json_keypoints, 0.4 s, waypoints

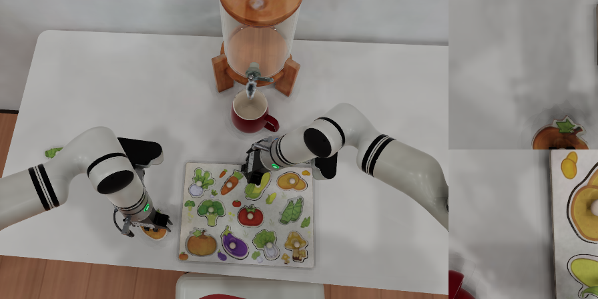R 351 11 16, 5 39 -92, -99 13 0, 0. L 216 218 51, -19 4 -98, -15 -99 -2, 13. Camera 156 18 836, 28 5 -96, 0 -100 -5
{"right": {"points": [344.6, -36.5, 126.1, 360.6, 9.3, 15.9, 340.8, 12.0, 15.9]}, "left": {"points": [239.2, 212.9, 168.4, 214.0, 201.8, 50.4, 218.8, 234.4, 50.9]}}

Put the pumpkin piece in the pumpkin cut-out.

{"left": {"points": [200.0, 131.1, 161.4, 183.3, 111.6, 43.7, 174.1, 129.3, 43.8]}}
